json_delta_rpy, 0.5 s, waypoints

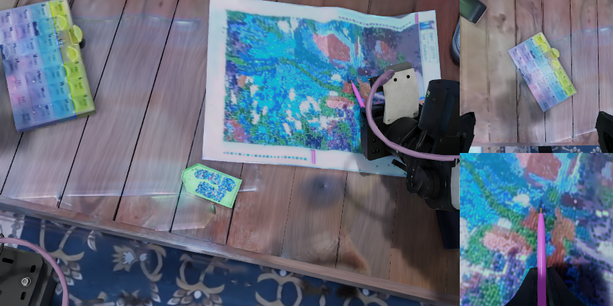R 368 -199 23, 63 35 -69, 48 -88 0, 6. L 276 353 317, 45 -1 -89, 1 -100 2, 90. Camera -5 5 717, 34 0 -94, 21 -97 8

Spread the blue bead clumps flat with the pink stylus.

{"right": {"position": {"x": 0.7, "y": 2.4, "z": -6.1}, "rotation": {"roll": 1.9, "pitch": -2.1, "yaw": 1.5}, "grip": 0.00}, "left": {"position": {"x": 0.0, "y": -0.1, "z": 0.1}}}
